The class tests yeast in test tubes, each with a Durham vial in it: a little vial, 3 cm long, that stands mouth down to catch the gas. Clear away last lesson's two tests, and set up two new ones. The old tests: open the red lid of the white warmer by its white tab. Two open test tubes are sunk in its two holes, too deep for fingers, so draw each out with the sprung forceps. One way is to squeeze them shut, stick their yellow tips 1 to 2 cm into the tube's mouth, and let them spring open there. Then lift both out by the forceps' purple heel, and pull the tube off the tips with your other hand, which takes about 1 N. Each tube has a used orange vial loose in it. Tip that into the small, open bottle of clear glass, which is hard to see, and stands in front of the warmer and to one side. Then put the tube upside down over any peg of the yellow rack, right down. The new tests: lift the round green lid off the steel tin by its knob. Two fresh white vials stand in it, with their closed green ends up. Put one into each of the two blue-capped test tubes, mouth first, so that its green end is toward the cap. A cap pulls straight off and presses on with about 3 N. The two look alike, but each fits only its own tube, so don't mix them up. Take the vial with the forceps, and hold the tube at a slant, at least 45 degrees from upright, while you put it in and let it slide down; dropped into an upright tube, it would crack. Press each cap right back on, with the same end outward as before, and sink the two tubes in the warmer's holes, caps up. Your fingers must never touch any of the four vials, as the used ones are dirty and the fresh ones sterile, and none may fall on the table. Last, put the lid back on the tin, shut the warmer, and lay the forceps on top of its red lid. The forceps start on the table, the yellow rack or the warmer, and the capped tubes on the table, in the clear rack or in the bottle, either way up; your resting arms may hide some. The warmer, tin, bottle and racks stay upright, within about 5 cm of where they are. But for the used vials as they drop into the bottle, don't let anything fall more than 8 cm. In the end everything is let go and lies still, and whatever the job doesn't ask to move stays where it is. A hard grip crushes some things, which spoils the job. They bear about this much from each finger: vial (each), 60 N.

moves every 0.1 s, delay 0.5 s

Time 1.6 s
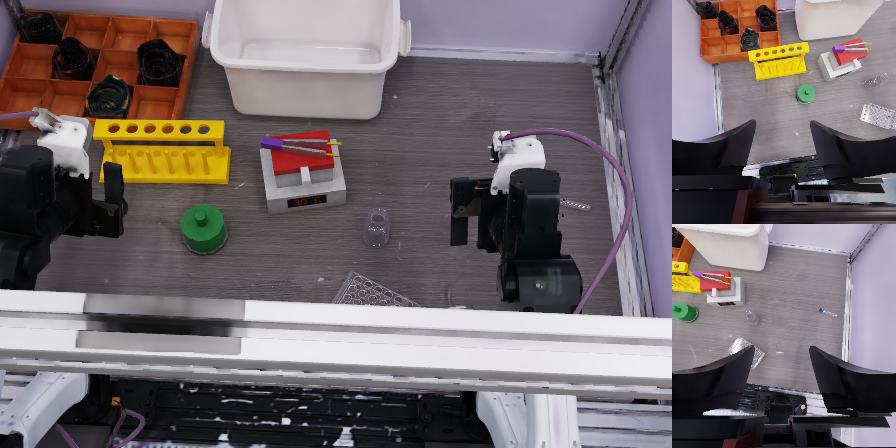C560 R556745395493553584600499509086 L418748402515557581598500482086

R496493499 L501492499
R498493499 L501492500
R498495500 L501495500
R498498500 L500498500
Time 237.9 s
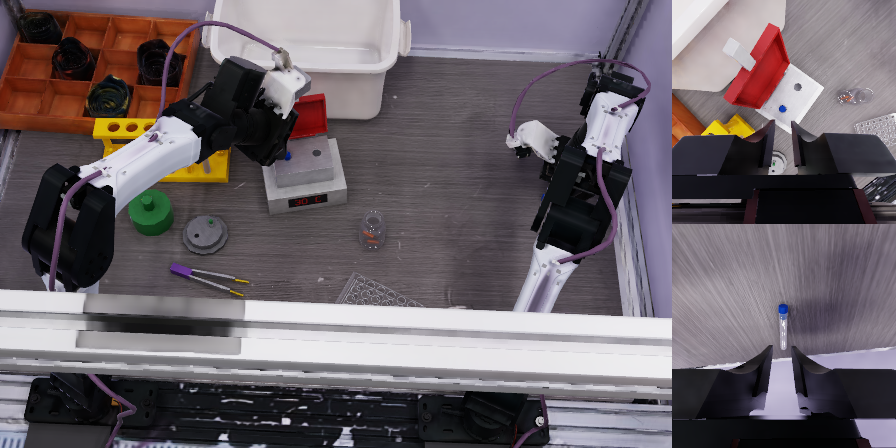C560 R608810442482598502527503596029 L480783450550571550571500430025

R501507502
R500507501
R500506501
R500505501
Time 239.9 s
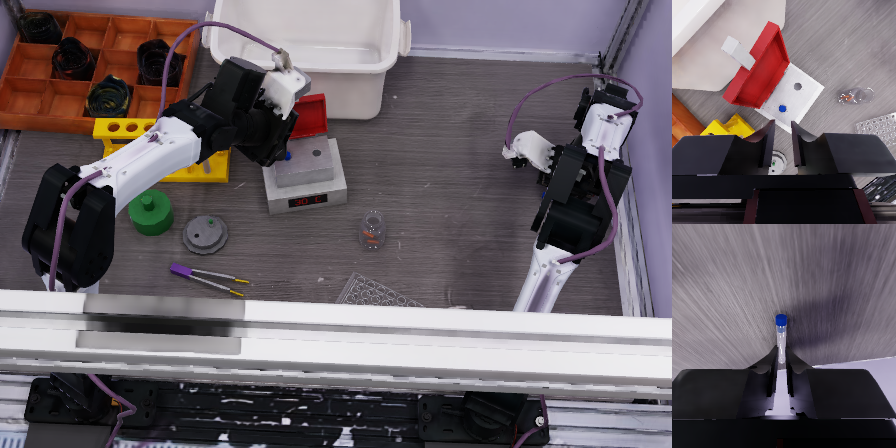C560 R608817443484599506527499596010 L480783450550571550571500430025

R498501496
R498501496
R498501496
R498501496
R498501497
R499501499
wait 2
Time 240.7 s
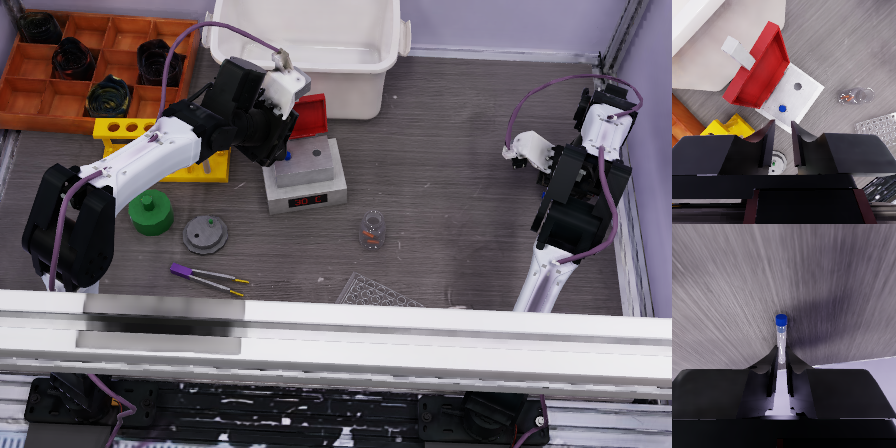C560 R608817443484599506527499596010 L480783450550571550571500430025

R500497500 L501499496496497496500
R500493500 L502499492492495493500
R493481498500501501491 L503499483482488485500
R489469500502501502491 L505497474474482478500
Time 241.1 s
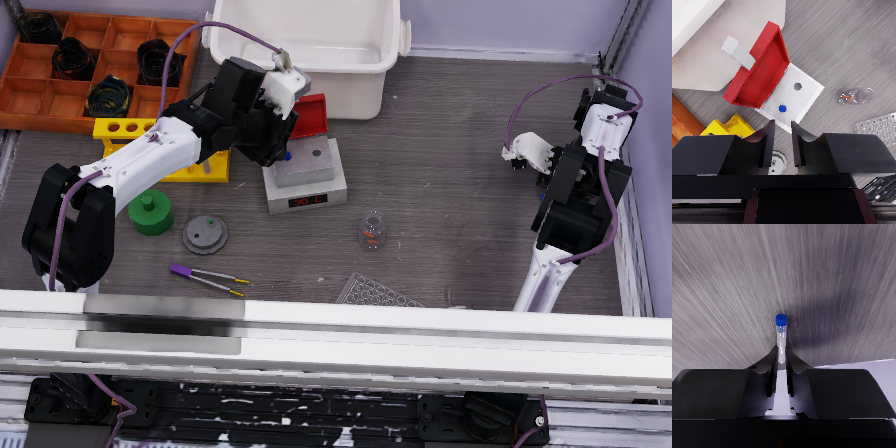C560 R608817442484599504526500596010 L480783450550571550571500430025

R472459501504501505491 L505495466466477473500
R457449500507502508491 L504490461461474470500
R441441497508503510491 L505481460461474469500
R430439493508504513491 L507476461461474470500
R426445490506505515491 L508475461460474471500
R424452488504505517491 L509478461458474472500
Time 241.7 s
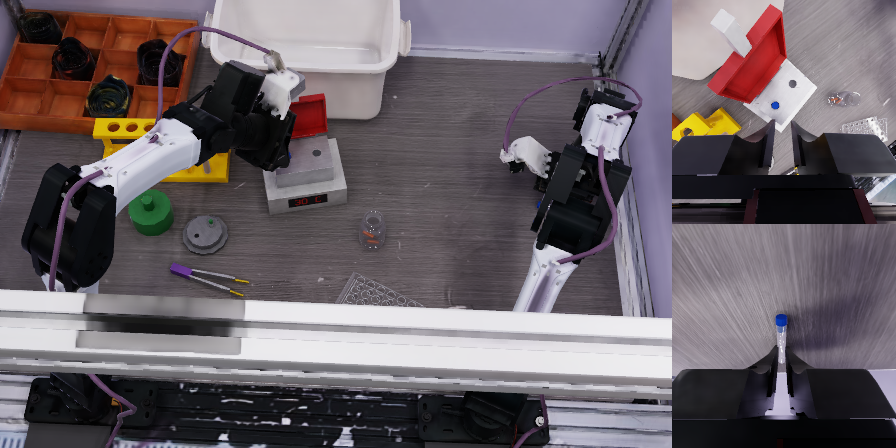C560 R605816437479598496527509596010 L481786446552573545577483439025

R420457486501506519491 L512483466463478476500
R415459486499507520491 L516486474469482480500
R413462488497507520491 L518485487481488484500
R412466490496507521491 L518486494490493488500
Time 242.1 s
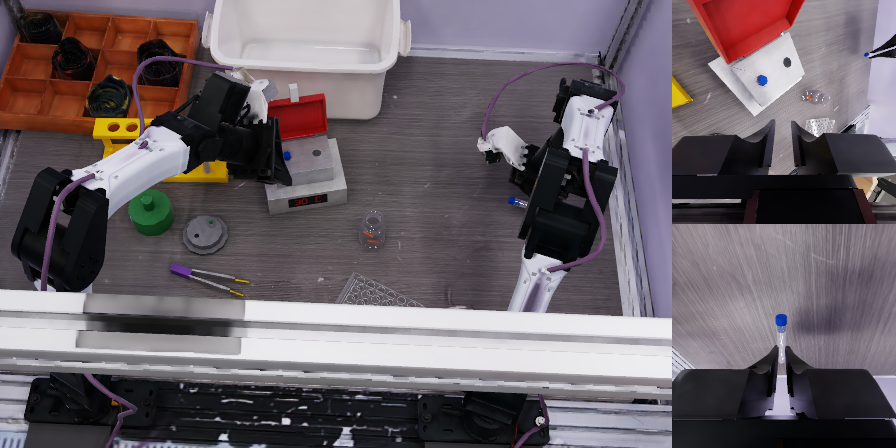C560 R587804432468595495526513596010 L482787436559573534581448473025

R413473494494508521491 L514486497496497492500
R413479497491508522491 L510488497498500494500
R412486503488508522491 L507490496498501495500
R410493508486507523491 L505491496498501496500
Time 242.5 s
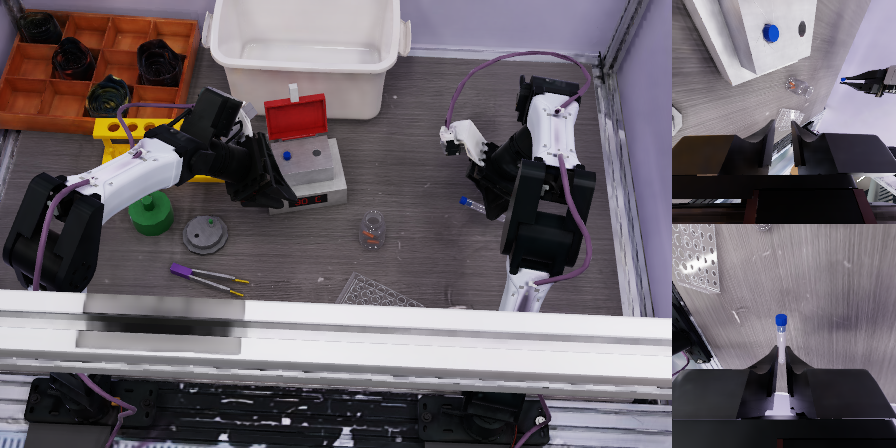C560 R563795424452587490525525594010 L484788427565572523572432512025

R410505515482507523491 L505492496498501496500
R411512523481507523491 L504492496499502497500
R428507528487506520491 L504493496499502497500
R444500528493506517491 L503494497
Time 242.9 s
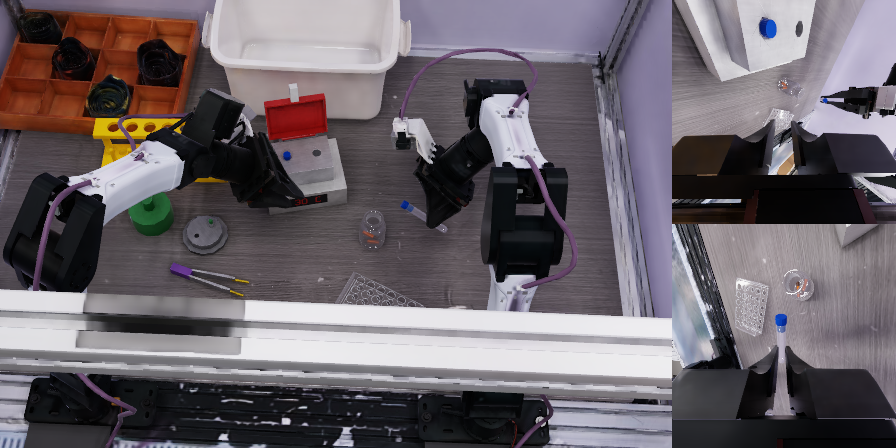C560 R537790418438576479522542588010 L487787428567570524567428519025

R466491525500505514491 L502495498
R480487524506505511491 L501495499
R487487522508504509491 L501496500
R490489520509503507491 L501496501
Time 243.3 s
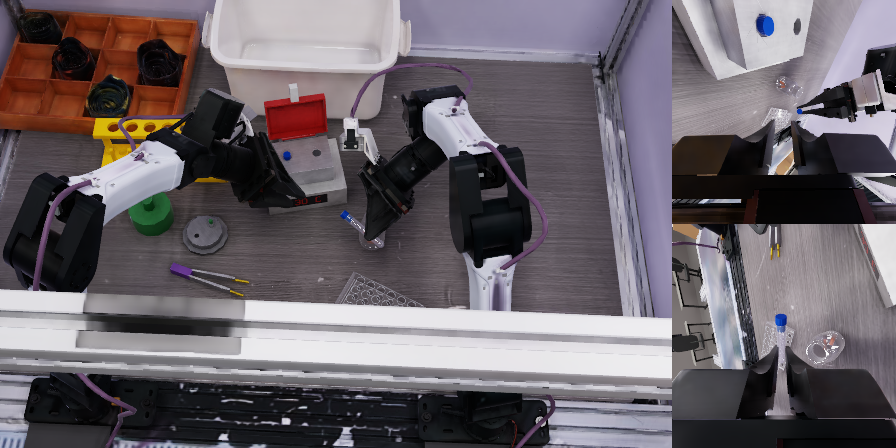C560 R512795414427557462517568571010 L487786427569569523566427520025

R491491520510502506491 L500496501
R492492520510501506491 L500497501
R493493518510501505491 L500496502
R495495512507501504491 L500497501
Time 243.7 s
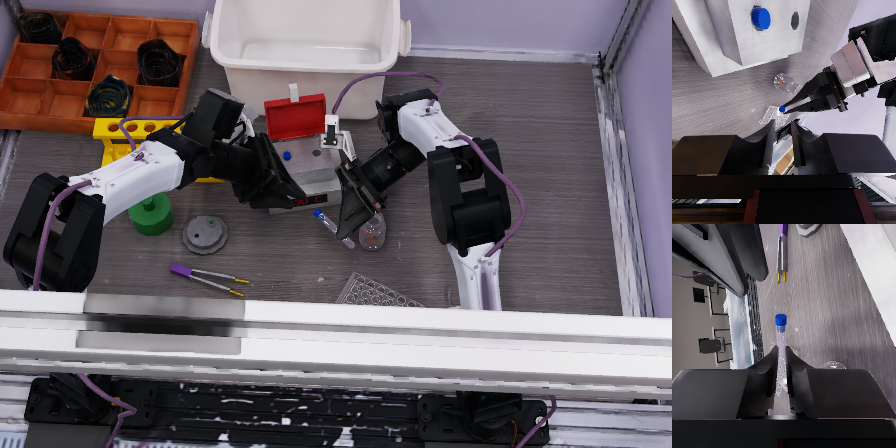C560 R503797416422547459514577562010 L488786427570568521565427520025

R498500506504500502491 L500497501
R500500502 L500497501
L500497501
L500497501
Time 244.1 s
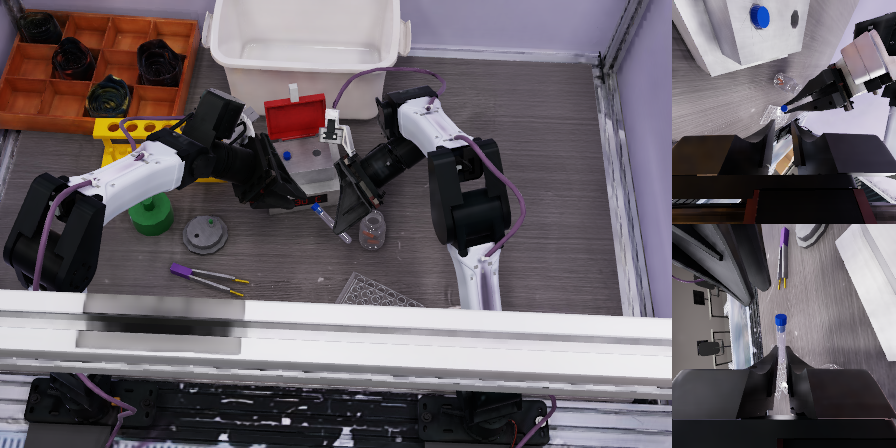C560 R502795419420546462513576564010 L488786426570568521565427520025

L500497501
L500498501
hold
hold
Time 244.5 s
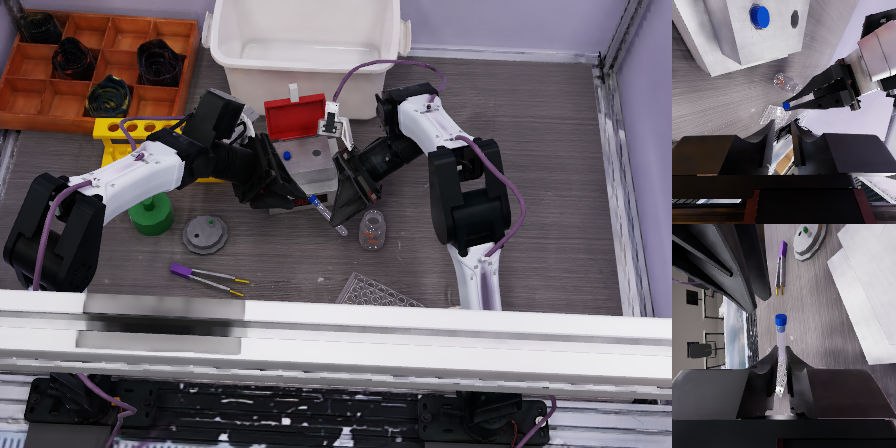C560 R500794421418545465511573567010 L488786426570568521565427520025

hold
hold
L502502501
L504504503
L509507505
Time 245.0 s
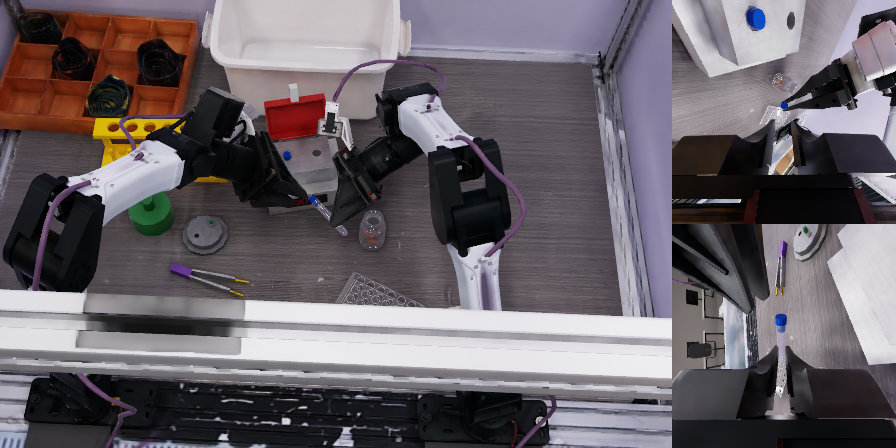C560 R500794421418545465511573568010 L488785427570568522565426519025

L511511506500500502500
L512515508
L508518508499499503500
L506522508498499503500
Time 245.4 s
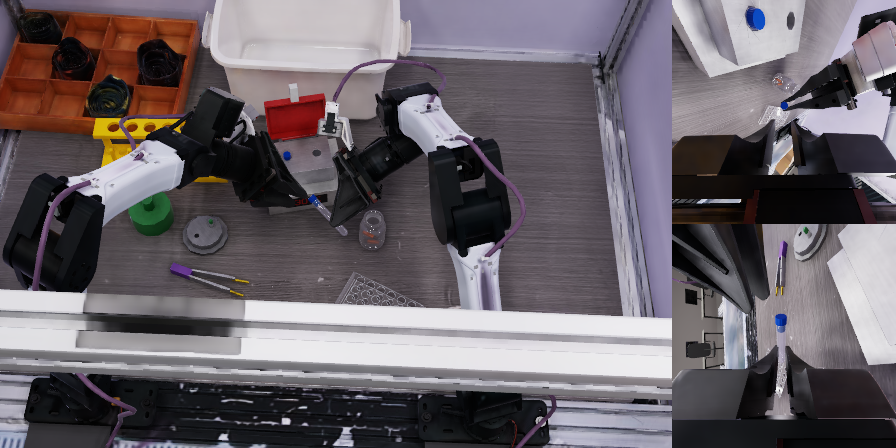C560 R500794421418545465511573568010 L488785427571567522565426519025

L505522507498498503500
L507522508
L508521508
L508520508
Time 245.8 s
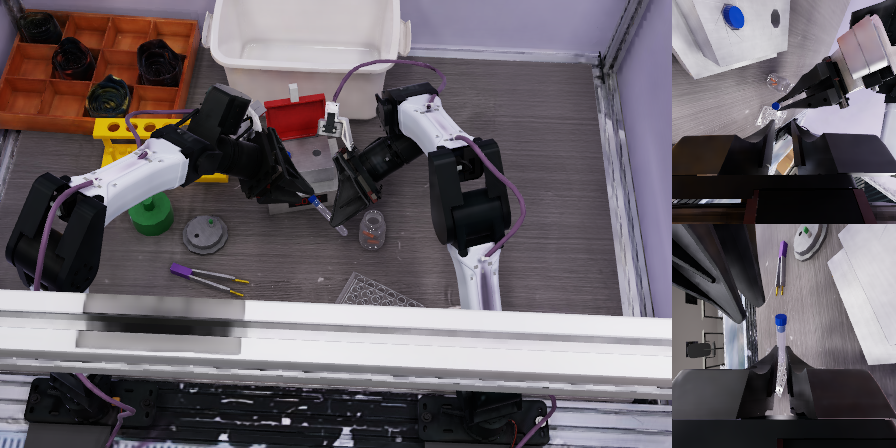C560 R501794421418545464511573568010 L491783427572566522564425517025

L507519508
L505517508
L504516507
L502515507
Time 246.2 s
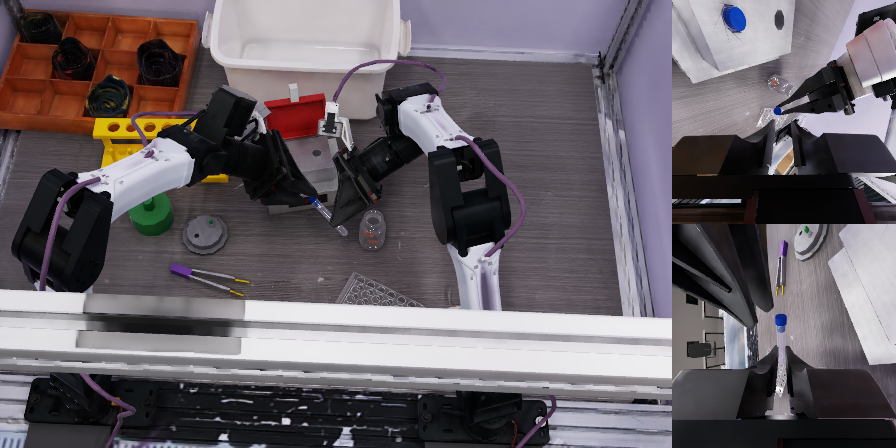C560 R501794421418545464511573568010 L492785427571567521565426518025

L502515506
L502516506
L502516506
L501514505
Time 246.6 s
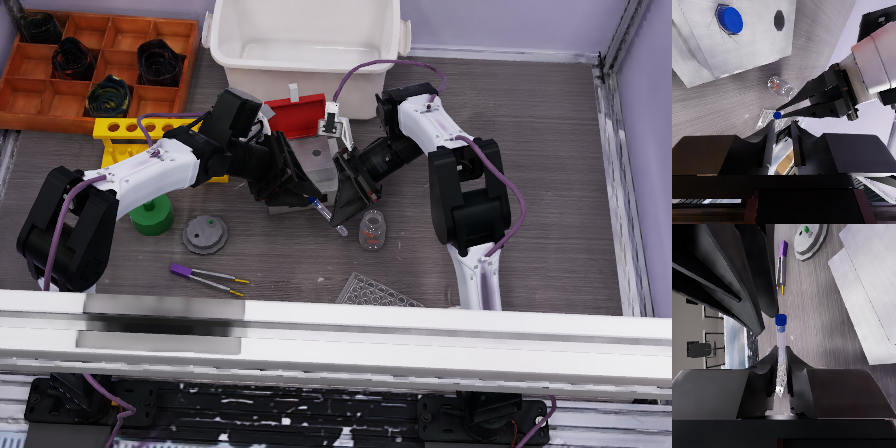C560 R501794421418545464511573568010 L494786428571568521565426518025

L501509503
L501502502501500500474
L501499501501500499474
L500499500500500500484
L500499499500501500489
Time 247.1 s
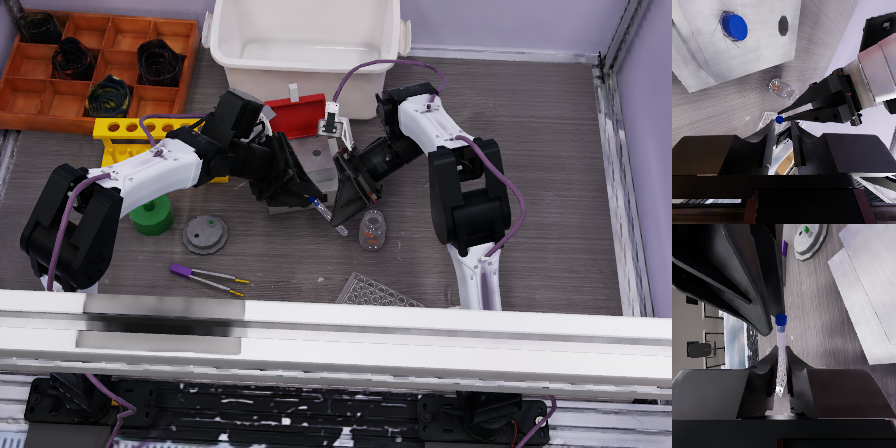C560 R501794421418545464511573568010 L494789429570568521566427519025

L500499499500501500489
L500499499500501500489
hold
hold
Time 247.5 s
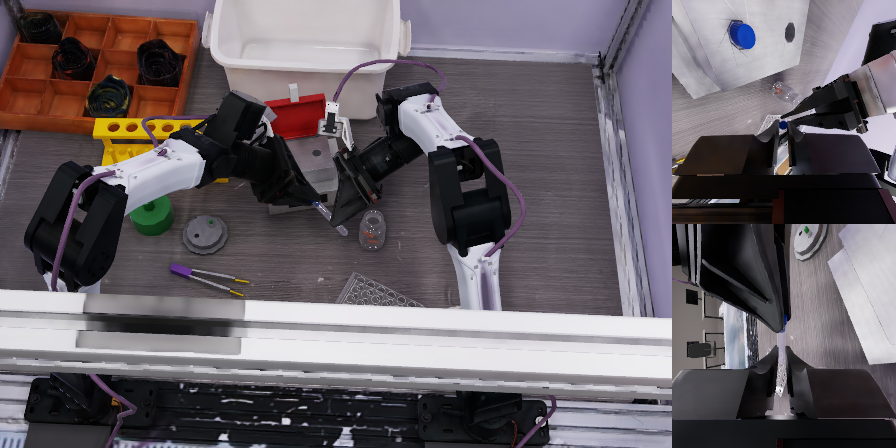C560 R501794421418545464511573568010 L494790430569569522566427519011

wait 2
L498499501
L496498503500500500490
L493496506
L492494507
L491494508
L489493509
L488492510
R501502499 L486492511
R501503499 L487493511
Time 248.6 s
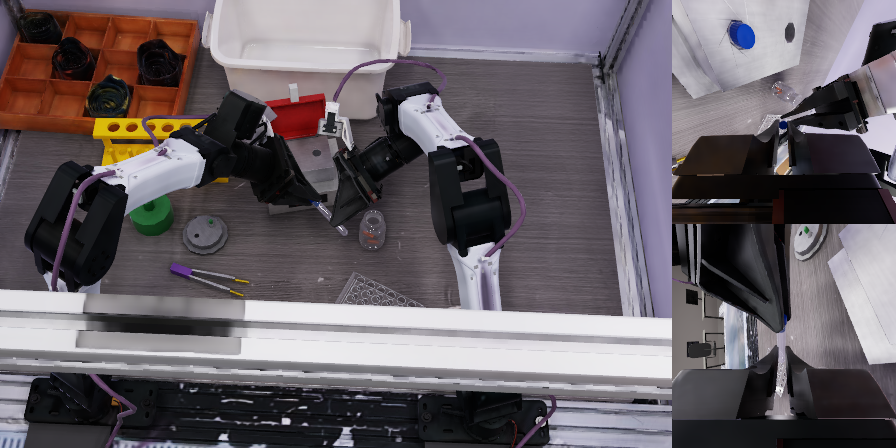C560 R501794421418545464511573568010 L494790430569569522566428519011

R502504499 L487493512
R503505499 L486493513
R503504499 L487493512
R503504499 L487494512
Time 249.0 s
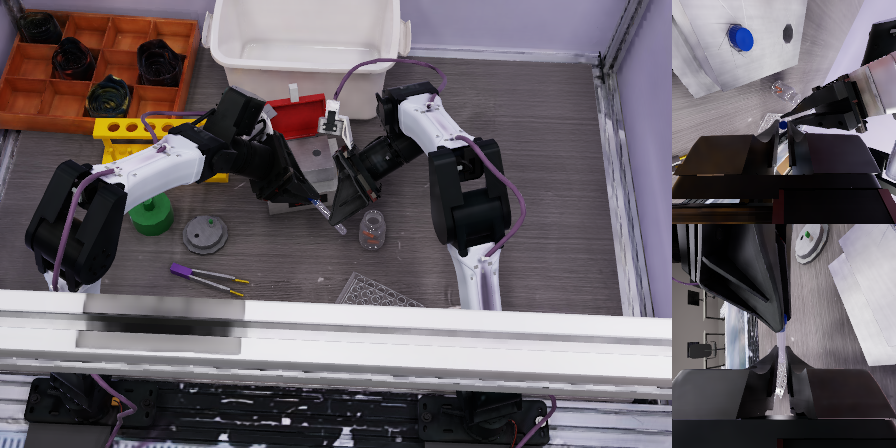C560 R500793421417543465510573567010 L494789430569569520567428519011

R503503499 L488494511502498499490
R502502499 L489494510502498499490
R498498500 L492496505
R496495500499502504491 L495497501
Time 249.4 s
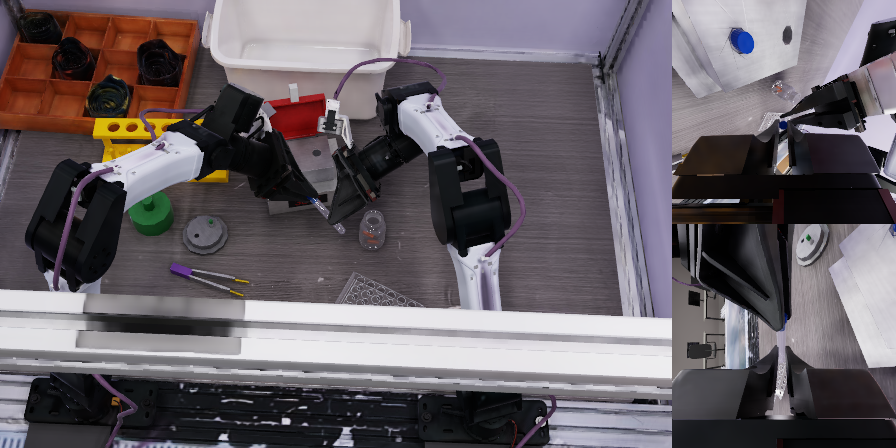C560 R500793421417543465509573568010 L493789430569569519567428519011

R495494500498502505491 L495497501
R495495500499502504491 L496497500
R495494500499501505491 L498497499
R495495500499501504491 L499497497
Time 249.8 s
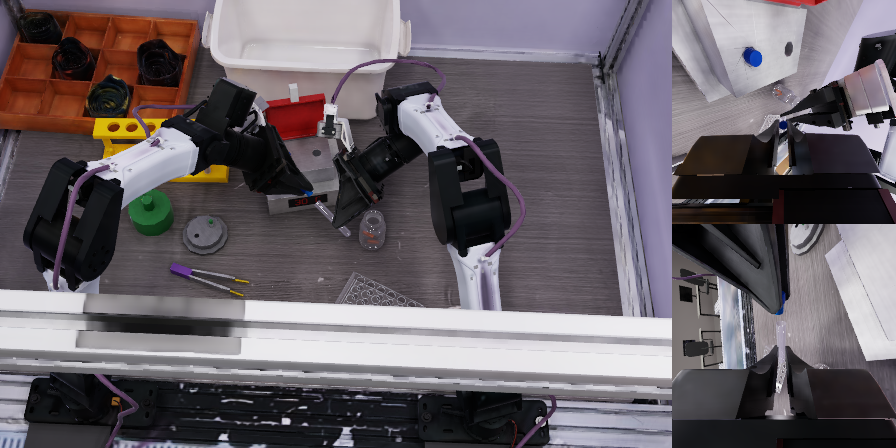C560 R502795421420549464512571569010 L491788433569569521566428520011

R496495501500501504491 L500497497
R497496501 L500497498
R499498501 L500498498
L499499498
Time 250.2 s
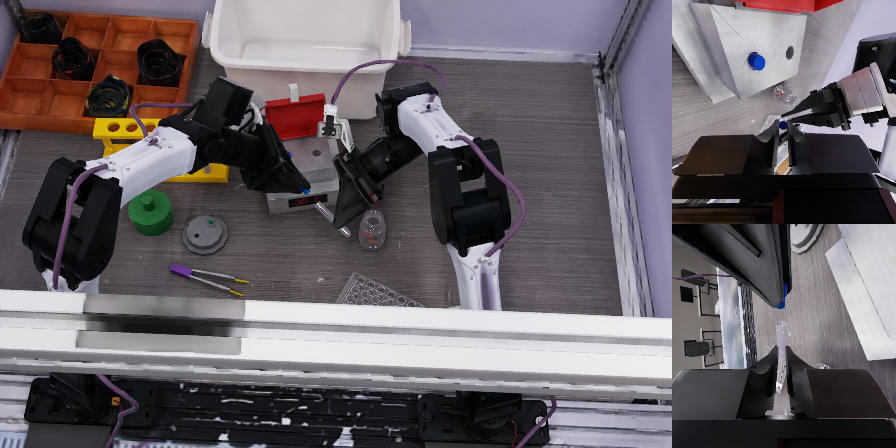C560 R502796421420548464513572568010 L490788434569569522566428519011

L499501498
L499502498
L500503498
L499503498
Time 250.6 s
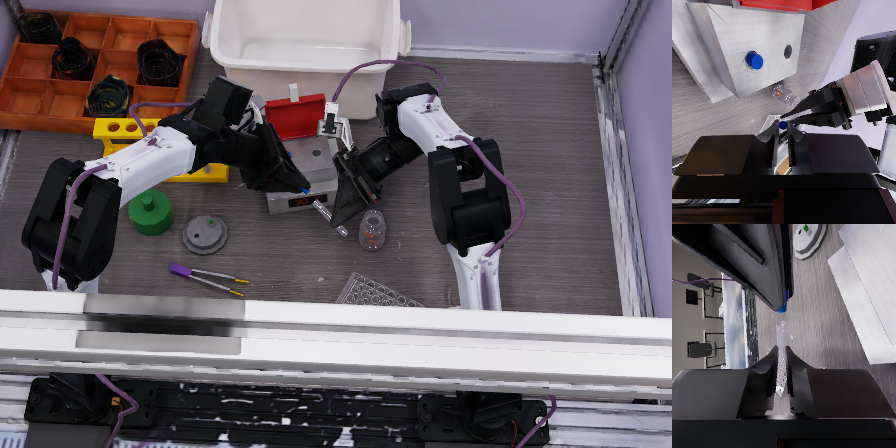C560 R501794421418545464511573567010 L490787434570568522566427519011

L499503498
L498501496502504502490
L497499494506509503490
L495494489515520505490
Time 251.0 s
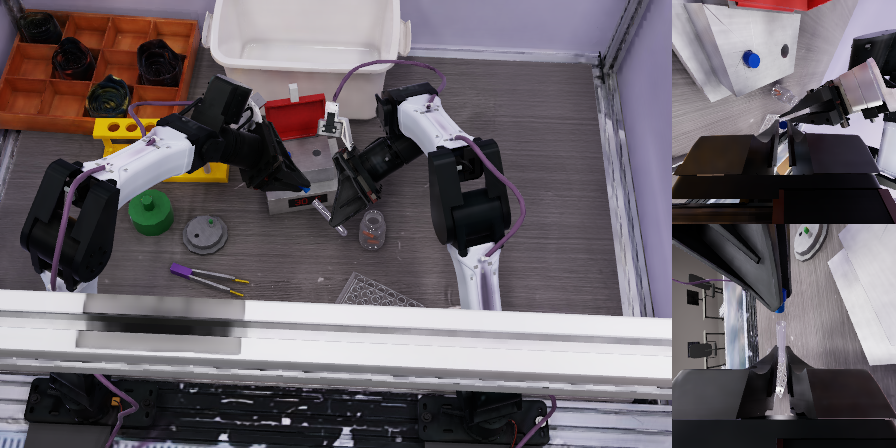C560 R500794421418545464511573567010 L490787434570568522565427518011

L494488486524529506490
L492485486531537506490
L492484487536542506490
L493491489539544505490
L493500490539545505490
L494514491540546504490
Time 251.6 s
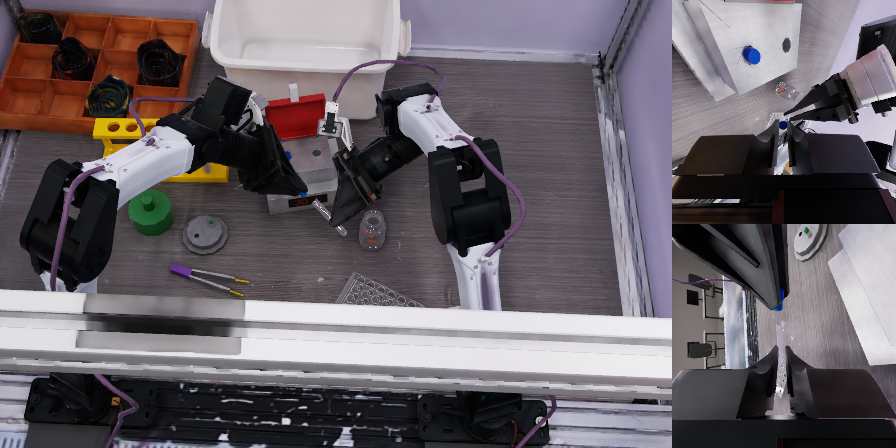C560 R500794421418545464511573567010 L489788432569569519569428508011

L493526491539546504490
L494540490539546503490
L497547493540547501490
L501549498540545498490
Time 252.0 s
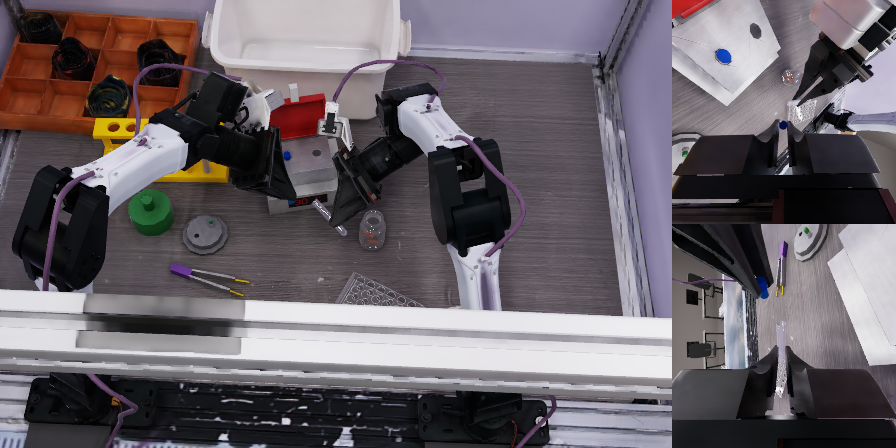C560 R500794421418545464511573568010 L485785428572568515568437462011

L505550501539543497490
L508546503531533496490
L509543504522524497490
L510534503514515497490
